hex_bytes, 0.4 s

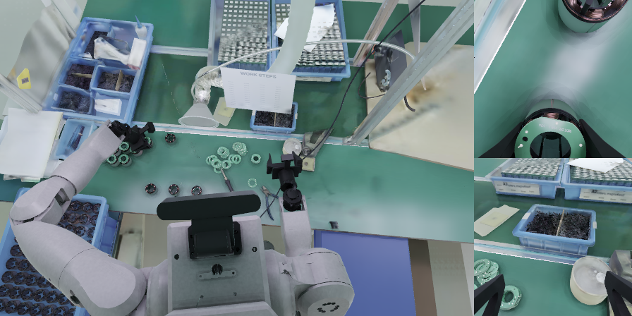R 166 1129 429, -9 33 94, 100 -2 10, 89. L -429 1278 549, 33 93 14, 43 -2 -90, 46. Camera 1306, -1 94 35, 100 1 0

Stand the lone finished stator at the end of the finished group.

80080080080080080001C8018007DA7D27F1802608
